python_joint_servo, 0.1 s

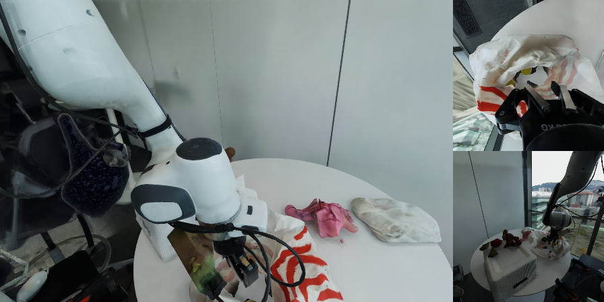R joints 20 15 -28 -151 43 172 -38, 432 -126 125, 15 -4 -99, 18 98 -1, 59. Camera 194 -377 605, 61 67 -43, 71 -70 -8
arm.servo_j([0.345, 0.257, -0.485, -2.637, 0.747, 3.002, -0.670])
arm.gripper.move(0.059)

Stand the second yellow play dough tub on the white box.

arm.servo_j([-0.032, 0.288, -0.099, -2.619, 1.277, 3.145, -1.177])
arm.gripper.move(0.060)
